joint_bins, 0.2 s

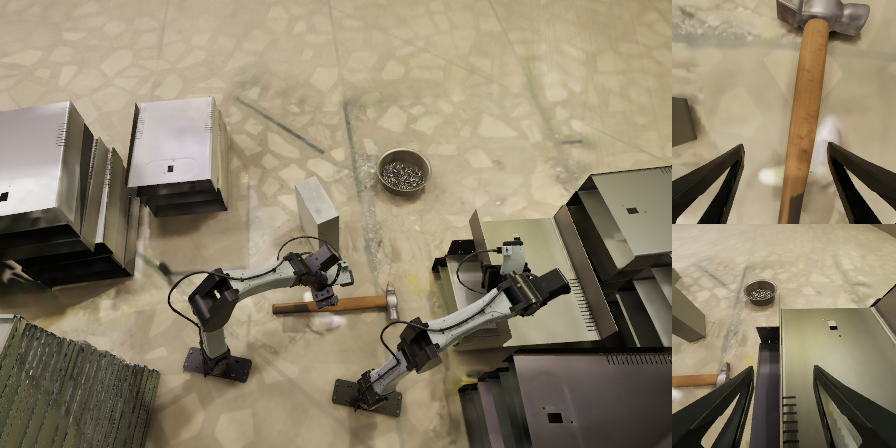R joints -56 110 127 -82 -51 -59, 333 -493 330, 80 20 -57, 26 -97 1, 62. L joints -43 101 71 -38 7 20, 277 -63 81, 18 -35 -92, -90 -43 -2, 86. Camera -258 -193 1364, 52 11 -85, 21 -98 0

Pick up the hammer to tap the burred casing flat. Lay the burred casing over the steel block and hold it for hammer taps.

128 128 128 128 128 128 160 123 139 136 131 129 130 222
